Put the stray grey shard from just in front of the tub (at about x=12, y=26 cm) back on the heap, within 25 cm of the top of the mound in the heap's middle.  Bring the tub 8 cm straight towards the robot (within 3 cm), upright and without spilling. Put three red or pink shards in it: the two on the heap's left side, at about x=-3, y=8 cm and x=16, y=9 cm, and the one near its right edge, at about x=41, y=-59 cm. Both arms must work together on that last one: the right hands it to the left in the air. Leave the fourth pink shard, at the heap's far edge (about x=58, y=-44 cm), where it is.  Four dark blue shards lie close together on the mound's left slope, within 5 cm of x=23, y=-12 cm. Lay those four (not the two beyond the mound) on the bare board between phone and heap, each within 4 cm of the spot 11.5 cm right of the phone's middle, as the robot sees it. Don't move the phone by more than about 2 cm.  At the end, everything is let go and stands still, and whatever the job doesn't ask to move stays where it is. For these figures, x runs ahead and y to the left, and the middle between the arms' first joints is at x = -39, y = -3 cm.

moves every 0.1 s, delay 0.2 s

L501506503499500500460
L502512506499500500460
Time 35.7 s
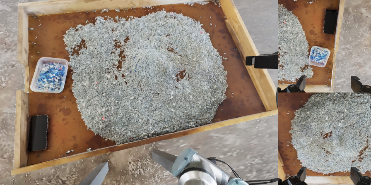C572 R581578303490587549402500480087 L401577265490587548402500479088

L505530514497500499460
L508546522494501499490
L512566530490501498460
L515581537487502498460
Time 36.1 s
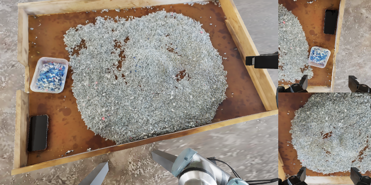C572 R581578303490587549402500480087 L401580266490587547402500479073

L517592541484502497464
L518598543482503497467
L518601544480503497469
L518603545479503497480
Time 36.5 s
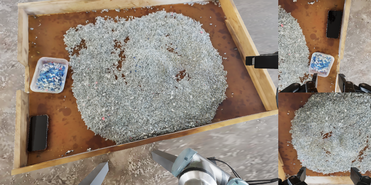C572 R581578303490587549402500480087 L404597274492592539402500480040

L518603545479503497494
L518604545479503497500
L518603545480503497500
L518603546481503497500
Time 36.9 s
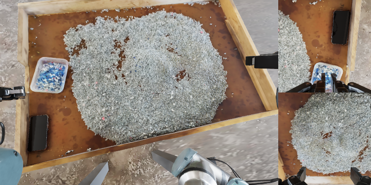C572 R581578303490587549402500480087 L409622285495597523402500482014

L517603544483502497500
L516603542486502497500
L513594535490501498500
L511585528494501499500
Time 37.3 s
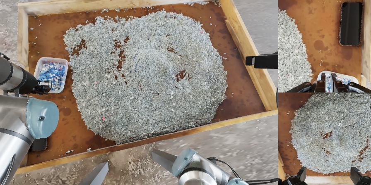C572 R581578303490587549402500480087 L413646296498600507401499485014

L508567519497500499500
L505553512
L503537506
L502526503
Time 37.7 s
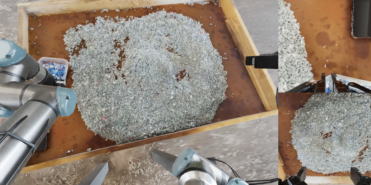C572 R581578303490587549402500480087 L415665304500600501401500485014

L501517500
L500500500500500500500
L500500500
L500497500
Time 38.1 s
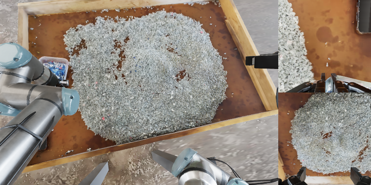C572 R581578303490587549402500480087 L416670306500600502401501485014

L500497500
L500497500
L500497500
L500498500
hold
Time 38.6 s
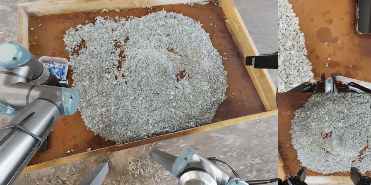C572 R581578303490587549402500480087 L416670306500600502401500485014

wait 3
L500497501
L500494501
L501490498506499501500
L501487496512499502500
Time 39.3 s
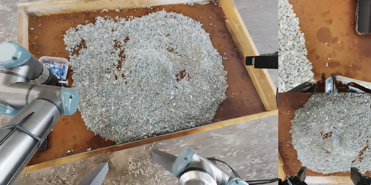C572 R581578303490587549402500480087 L416669306500600502401500485014

L502491489525497504500
L503496482536496506500
L504501480538496506500
L504503478536496506500
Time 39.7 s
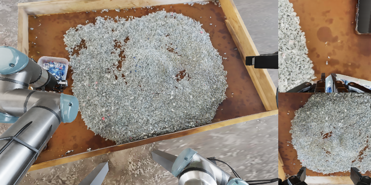C572 R581578303490587549402500480087 L416667305499600508401500484014

L503502481526497504500
L502502484517498503500
L501501489509499501500
L500501493505499501500
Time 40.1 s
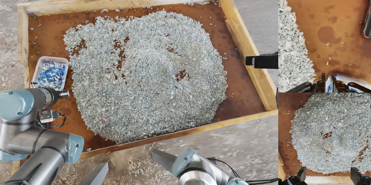C572 R581578303490587549402500480087 L417667301492592539402500481014

L500501496
L500501497
L500501498
hold
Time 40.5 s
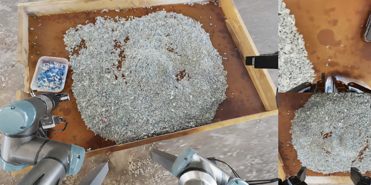C572 R581578303490587549402500480087 L417667299491589545402500480014

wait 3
L500505502499501500500
L500510504
L499517507498502499500
L498521509497502499500
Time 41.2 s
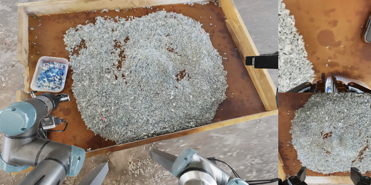C572 R581578303490587549402500480087 L417668298491589545402500480014

L498524510497503499500
L498525511497503499500
L498524511498502500500
L498522510498502500500
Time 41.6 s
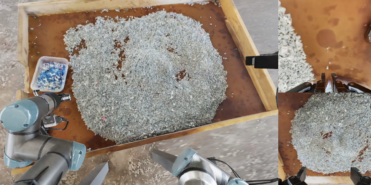C572 R581578303490587549402500480087 L417672300492590543402500482014

L498519508
L498515507
L499512505
L499509504
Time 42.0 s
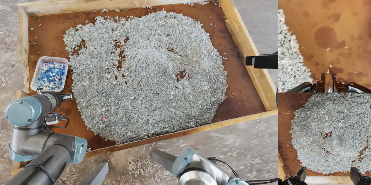C572 R581578303490587549402500480087 L417678302493590542401500484014

L499506503
L499505502
L499503502
L499503502
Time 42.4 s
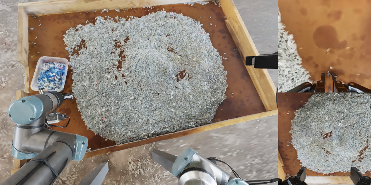C572 R581578303490587549402500480087 L417680303493591542401500484014

L500502501
L500502501
hold
hold
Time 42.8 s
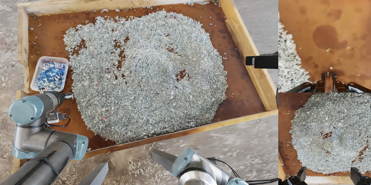C572 R581578303490587549402500480087 L416681304493591542401500484014

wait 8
L499501500
hold
hold
hold
hold
hold
hold
L500501500
hold
hold
hold
hold
hold
L500502499
L500502499
L500502499
L500502498
L500502498
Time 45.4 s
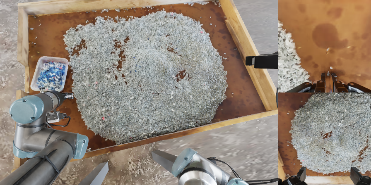C572 R581578303490587549402500480087 L416681304493590542401500484014

L500502498
L500502498
L500502498
L500502498
L500502498
L500502498
L500502498
L500502498
L500502498
L500501498499500500486
L500501498499500500486
L500501498499500500486
L500501498
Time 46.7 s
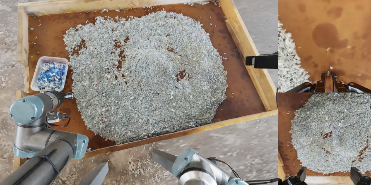C572 R581578303490587549402500480087 L416681304493590542401500484014

L501501498499500500491
L499498498
L499498499
L499498499
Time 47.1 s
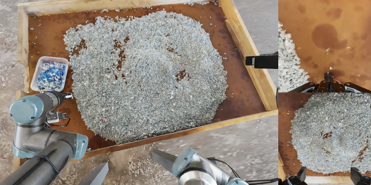C572 R581578303490587549402500480087 L416681304493591542401500484003

L500498500
L500498500
L500498501
hold
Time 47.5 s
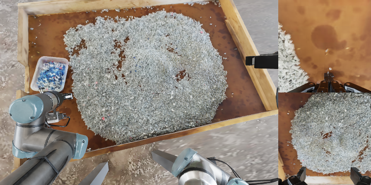C572 R581578303490587549402500480087 L416681303493591541401500484003

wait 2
L501493498
L501487495
L508474489
L515463483
L537461484
L557462486
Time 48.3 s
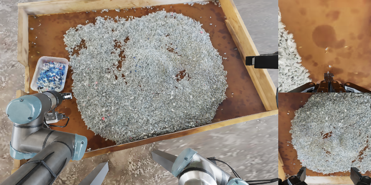C572 R581578303490587549402500480087 L416679303493591541401500484003

L578472492
L592481498
L601489502498499500497
L606494506
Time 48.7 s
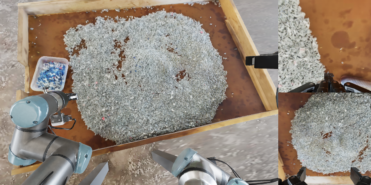C572 R581578303490587549402500480087 L428669300493591541401500484003

L609497508498499499497
L610499508498499499497
L611501508497499499497
L611501508497499500497
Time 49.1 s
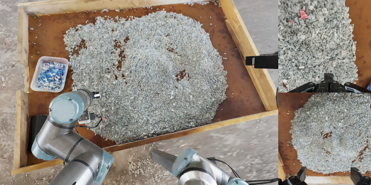C572 R581578303490587549402500480087 L453667302493591540401500483003

L608504508
L605506508498499500497
L588512506
L572517505
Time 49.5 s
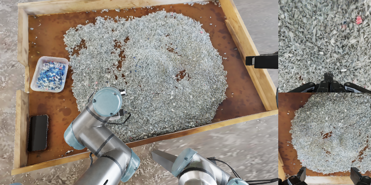C572 R581578303490587549402500480087 L479667304493592538402500482003

L549520503
L530521501
L516518500
L508515500
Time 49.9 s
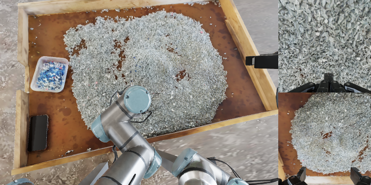C572 R581578303490587549402500480087 L497670306493593537402500482003

L504510500500500500514
L503507500500500500511
L502505499500500500511
L501503499500500500511
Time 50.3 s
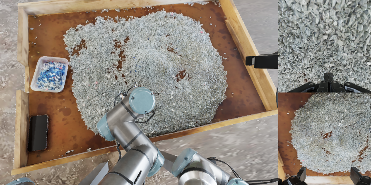C572 R581578303490587549402500480087 L500673306493593537402500482003

L501502499500500500508
L500502499
L500502499
L500502499
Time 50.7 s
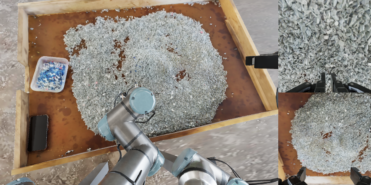C572 R581578303490587549402500480087 L501674306494593537402500482014

L500502499
L500502499
L500502499
hold
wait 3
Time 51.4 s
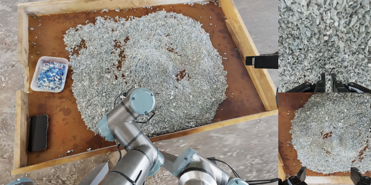C572 R581578303490587549402500480087 L501674306494593537402500482014

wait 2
L500493500
L500486500
L493471504499496499516
L486457507499493498516
L464455517497485497516
L443456526496479495516
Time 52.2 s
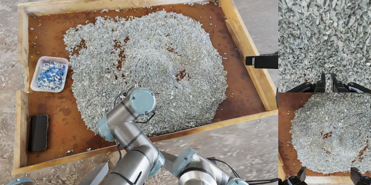C572 R581578303490587549402500480087 L500673306493593537402500482014

L424467534494472493510
L411477539493467492500
L403486542492462491500
L399492543491459490500
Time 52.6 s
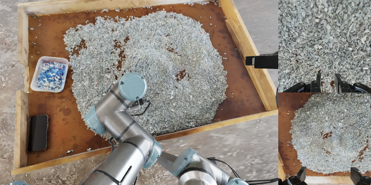C572 R581578303490587549402500480087 L488662311491594532406503466030

L397496544491456490500
L396499544490454489500
L396499544490454489500
L395499544490454489500
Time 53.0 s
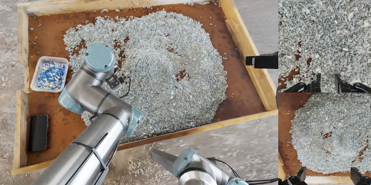C572 R581578303490587549402500480087 L468660320490597524420506441030

L395499544491455490500
L395500544491456490500
L396500544492460491500
L397500544492463491500
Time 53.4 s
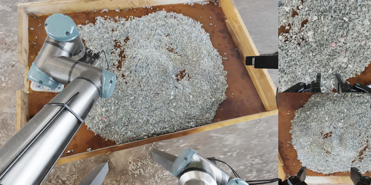C572 R581578303490587549402500480087 L440660332492599511453506412030

L407501540494470493500
L417502535495475494500
L436505527496483496500
L452507520498489497500
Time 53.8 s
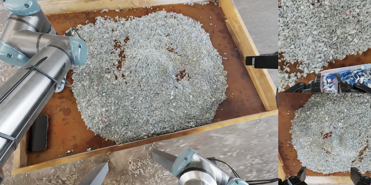C572 R581578303490587549402500480087 L416660342497600502482502402030

L469508512499494498500
L482509507499497499500
L490506504
L495504502
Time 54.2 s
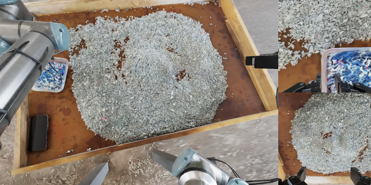C572 R581578303490587549402500480087 L403661347500600500494500400030

L497502501
hold
hold
hold
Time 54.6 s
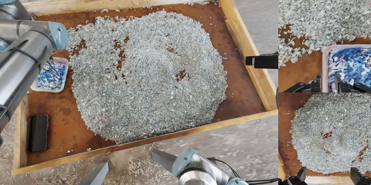C572 R581578303490587549402500480087 L401663348500600499495499400030

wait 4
L501505501
L502510503
L502518504501499500500
L502525504
L502526503
L502525502
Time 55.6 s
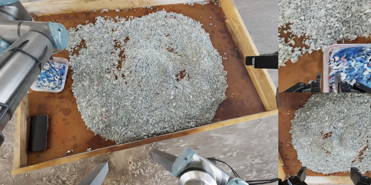C572 R581578303490587549402500480087 L401664349500600500495500400030

L502520501
L501515500
L501510500500499500470
L501506500500499500470
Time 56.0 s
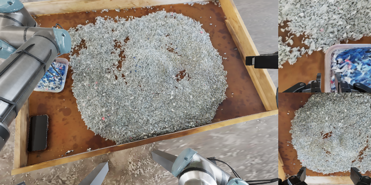C572 R581578303490587549402500480087 L401670349500600500495500400030

L501503500500500500470
L501502500
L501501499500500500477
L501501499500500500490
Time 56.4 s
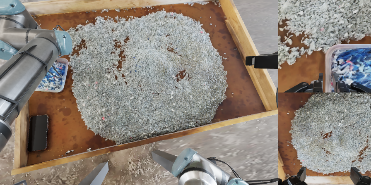C572 R581578303490587549402500480087 L401672349500600500496500400016

L501501499500500500490
L501501499500500500490
hold
L501499498
L501497498
L502497493
L503498489
L504498481
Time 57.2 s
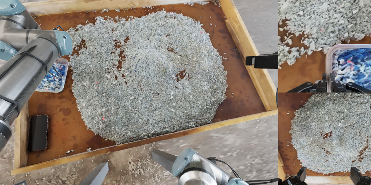C572 R581578303490587549402500480087 L401672349500600501496501400010

L505498475
L505498469
L506498464
L506498463
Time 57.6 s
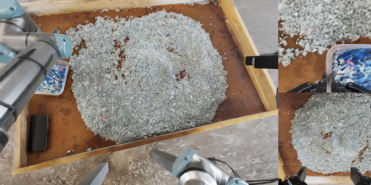C572 R581578303490587549402500480087 L402672345500600500496500400010

L506498463
L505499466
L505499470
L504499477
